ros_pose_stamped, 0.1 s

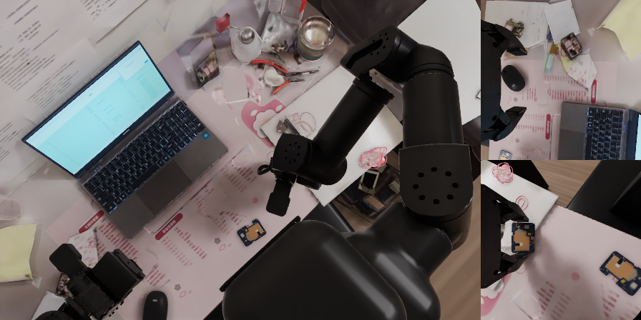R 197 -242 23, -7 -19 -98, 88 44 -15, 67. L 290 279 96, 2 0 -100, 3 -100 0, 105. Camera 164 0 1205, 13 -12 -98, -70 -72 0
right_pose: {position: {x: 0.1967, y: -0.2419, z: 0.0227}, orientation: {x: 0.519, y: 0.849, z: -0.099, w: 0.018}}
right_gripper: {position: 0.0671}
left_pose: {position: {x: 0.2898, y: 0.2795, z: 0.0961}, orientation: {x: 1.000, y: 0.017, z: 0.009, w: 0.001}}
left_gripper: {position: 0.1045}

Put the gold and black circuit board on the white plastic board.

right_pose: {position: {x: 0.2004, y: -0.2469, z: 0.0518}, orientation: {x: 0.520, y: 0.848, z: -0.098, w: 0.021}}
right_gripper: {position: 0.0572}
left_pose: {position: {x: 0.2899, y: 0.2797, z: 0.0961}, orientation: {x: 1.000, y: 0.017, z: 0.009, w: 0.001}}
left_gripper: {position: 0.1042}
